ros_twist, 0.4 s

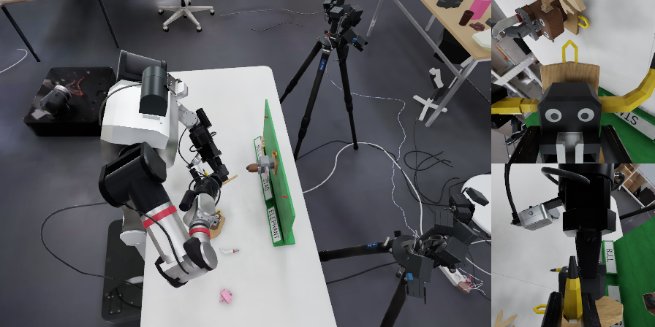R 172 -1 196, 18 84 -51, 85 13 51, 16. L 207 71 165, 39 -79 -47, 34 60 -72, 56. Camera 231 -695 1285, 7 57 -82, 99 -13 0

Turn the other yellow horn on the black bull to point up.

right_twist: {linear: {x: -0.010, y: -0.018, z: 0.022}, angular: {x: 0.00, y: 0.00, z: 0.00}}
right_gripper: {position: 0.000}
left_twist: {linear: {x: -0.001, y: 0.001, z: -0.002}, angular: {x: 0.00, y: 0.01, z: 0.01}}
left_gripper: {position: 0.015}
